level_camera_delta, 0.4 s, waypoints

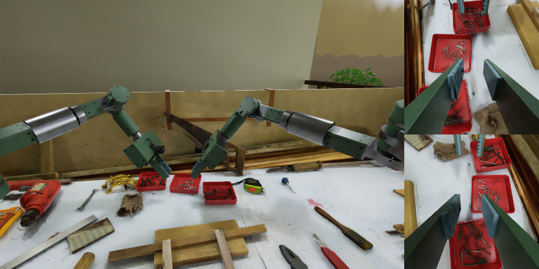R -24 334 583, -57 82 5, 9 0 100, 31. L -127 340 591, 57 82 -5, -8 -1 -100, 30. Base. Camera 429, 0 32 95, 100 0 0

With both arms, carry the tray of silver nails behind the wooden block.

R500500500500500500498 L500500500500500500499 B508499495
